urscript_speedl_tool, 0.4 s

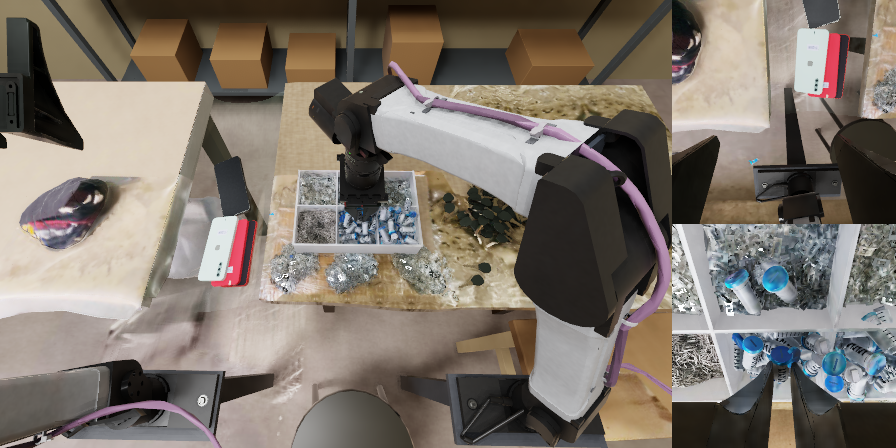R 41 509 266, 2 99 13, 100 -2 -1, 12. L -340 254 232, 2 88 47, 100 0 -3, 87. Camera 571, -1 90 43, 100 1 0

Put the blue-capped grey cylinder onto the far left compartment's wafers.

speedl(in_tool([0.065, -0.069, -0.056, 0.12, 0.19, -0.50]), a=5) # right
rq_move(255) # right
speedl(in_tool([0.000, 0.000, 0.000, 0.00, 0.00, 0.00]), a=5) # left
rq_move(0) # left
